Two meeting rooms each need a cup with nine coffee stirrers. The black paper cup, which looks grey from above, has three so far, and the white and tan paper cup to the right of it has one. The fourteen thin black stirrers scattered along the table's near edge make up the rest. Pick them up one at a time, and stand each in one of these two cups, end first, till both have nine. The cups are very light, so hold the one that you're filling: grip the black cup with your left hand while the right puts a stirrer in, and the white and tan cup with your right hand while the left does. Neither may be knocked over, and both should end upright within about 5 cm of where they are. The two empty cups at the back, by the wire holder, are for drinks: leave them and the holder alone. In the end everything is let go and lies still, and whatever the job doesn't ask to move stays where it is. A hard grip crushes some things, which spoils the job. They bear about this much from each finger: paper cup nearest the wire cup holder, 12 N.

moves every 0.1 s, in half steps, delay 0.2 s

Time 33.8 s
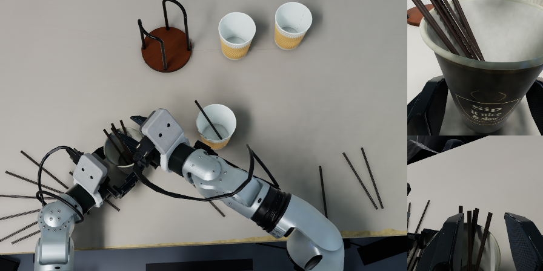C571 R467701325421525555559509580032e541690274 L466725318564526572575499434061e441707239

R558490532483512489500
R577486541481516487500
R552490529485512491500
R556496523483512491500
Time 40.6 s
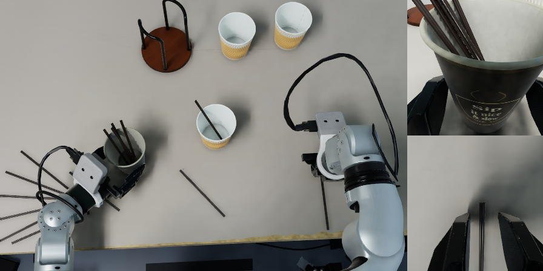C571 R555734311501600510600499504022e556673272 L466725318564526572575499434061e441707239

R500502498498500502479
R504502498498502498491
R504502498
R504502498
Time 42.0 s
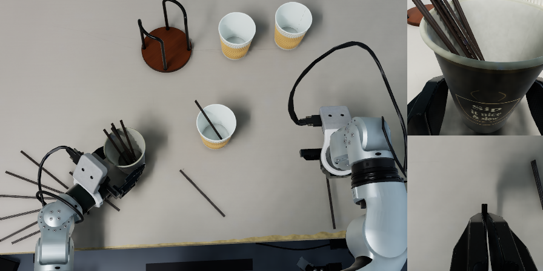C571 R555727311501600508600498503003e556669272 L466725318564526572575499434061e441707239

R498494504
R498494504
R500496504
hold
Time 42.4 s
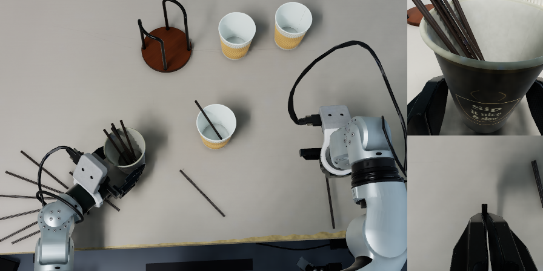C571 R555726311501600508600499503003e556669272 L466725318564526572575499434061e441707239

hold
hold
hold
R478478525514494507498
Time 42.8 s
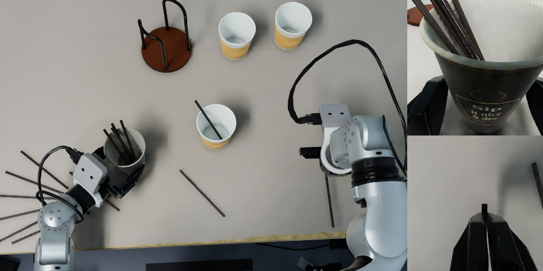C571 R555726311500600509600499503003e556669272 L466725318564526572575499434061e441707239

R453456549527488514498
R430436565535484520498
R420430565535482522498
R413426558534480524498
R407424550534476526498
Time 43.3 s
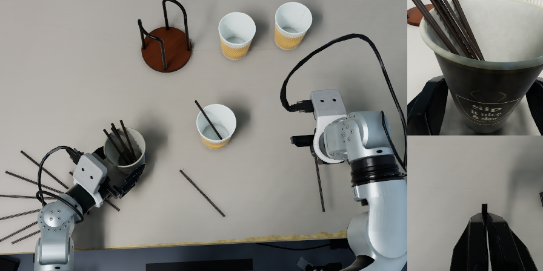C571 R548719319493597523599505510003e556667273 L466725318564526572575499434061e441707239

R400418538532474526498
R398414533532474526498
R395410525530472526498
R395408519530472526498
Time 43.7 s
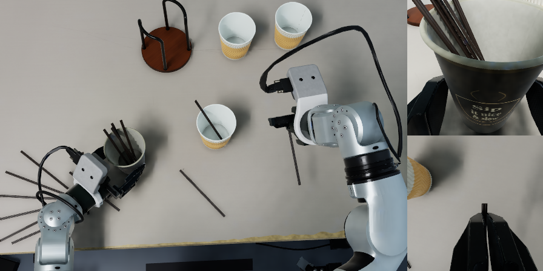C571 R533706327477589538596514525003e555664274 L466725318564526572575499434061e441707239

R393410513530472526498
R390412509530470526498
R400424506527474522498
R408436504525478520498
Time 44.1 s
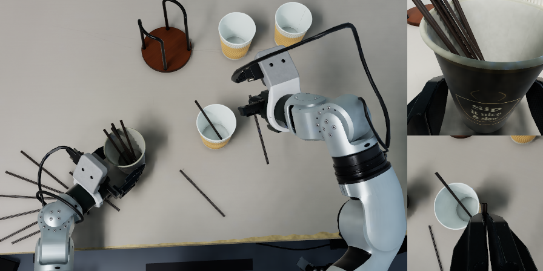C571 R516691331459578548588521543003e552661275 L466725318564526572575499434061e441707239

R418448505521482519498e475512516
R418452505523484521498e471520516
R416458505523486521498
R422462507523490521498
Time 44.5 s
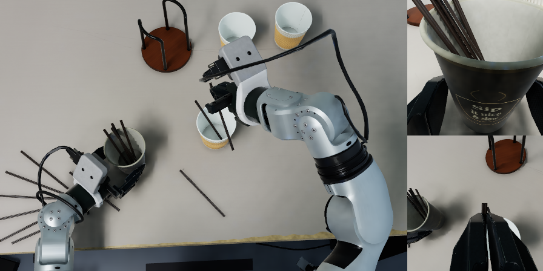C571 R500682332444566551579523557003e548661278 L466725318564526572575499434061e441707239

R416466505523490521498
R416472503523490523498
R416474501523492523498
R416480497523492523498
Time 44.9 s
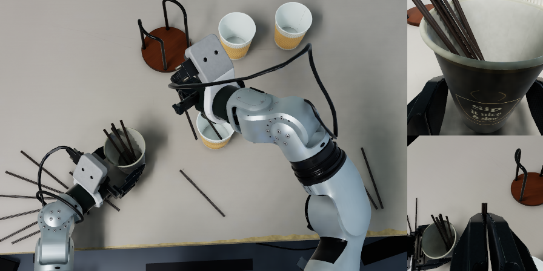C571 R486677332434553553572524566003e543665280 L466725318564526572575499434061e441707239

R413486493523494523498
R419492493523494521498e458548503
R431512488523494519498
R443528484521496517498
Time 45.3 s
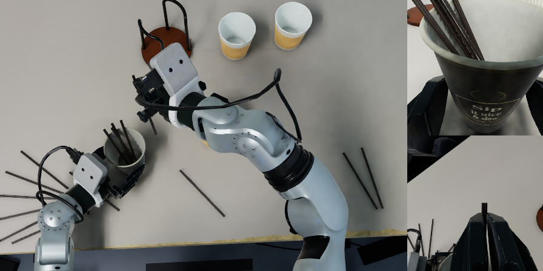C571 R471676332426538555565523572003e537671281 L466725318564526572575499434061e441707239

R455534483521498513498
R466546472516494507498
R486554471514494501498
R496558470512494499498
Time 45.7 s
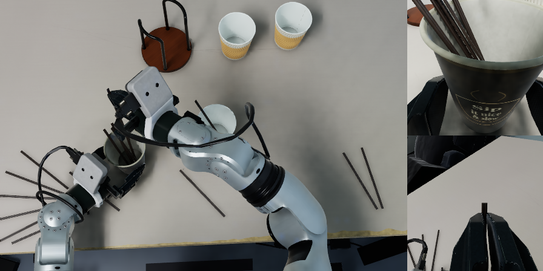C571 R462683329422527557562520575003e533681279 L466725318564526572575499434061e441707239

R497534478510494501498
R497526480510496501498
R499524482508498501498
R499526480508498501498
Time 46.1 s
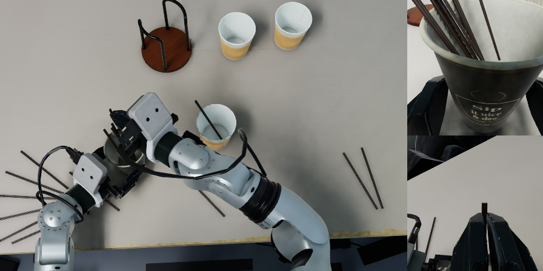C571 R462694326421525556561515578003e535688276 L466725318564526572575499434061e441707239

R499520484506498504498
R497514486506498504498
R497510488504498504498
R497506488504498504498
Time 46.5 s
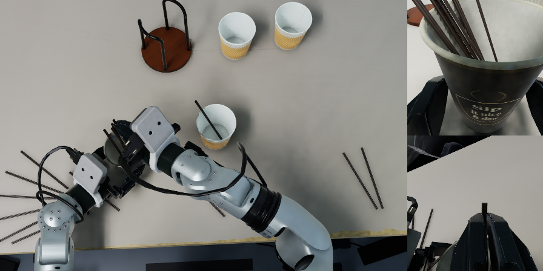C571 R462699323421524557561512578003e536692273 L466725318564526572575499434061e441707239

R497506488504498504498
R497508488
R497506488504498502498
R497500492
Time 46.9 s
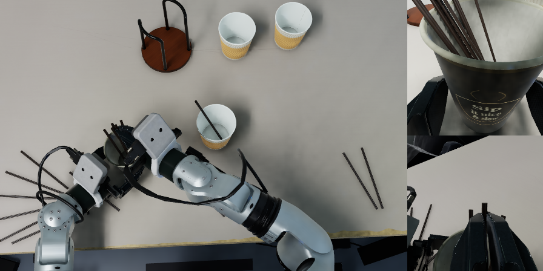C571 R463702322421523557561511579003e537693272 L466725318564526572575499434061e441707239

R497496492
R496494494
R496494494
R496494494
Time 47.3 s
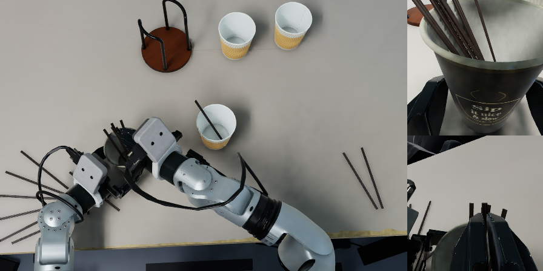C571 R463703322421523557560509579003e537694271 L466725318564526572575499434061e441707239

R496494494
R496494494
R498494498
R498496500
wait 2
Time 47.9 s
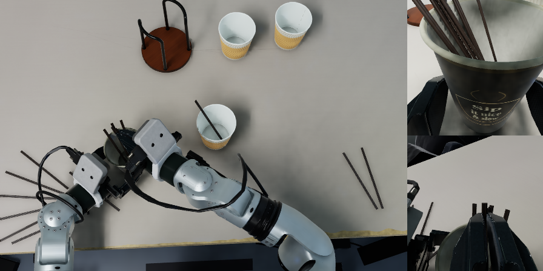C571 R463703321421522557560510579003e538694271 L466725318564526572575499434061e441707239

hold
hold
R500500500500500500530
R500500500500500500530
R500500500500500500522
